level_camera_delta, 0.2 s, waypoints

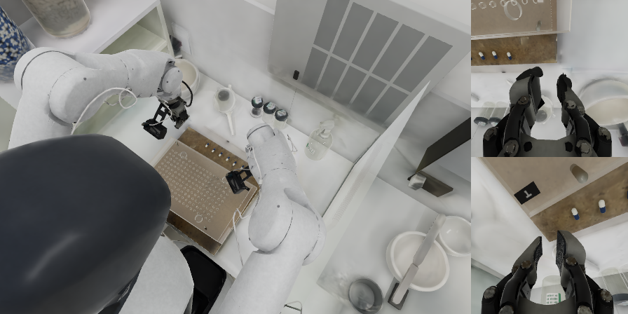R 85 936 353, 0 100 -1, -44 1 90, 18. L -200 860 531, 0 100 -1, -81 1 59, 19. Camera 999, 0 91 41, 100 0 0

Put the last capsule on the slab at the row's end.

R513497492501520500501 L500500500501500501501
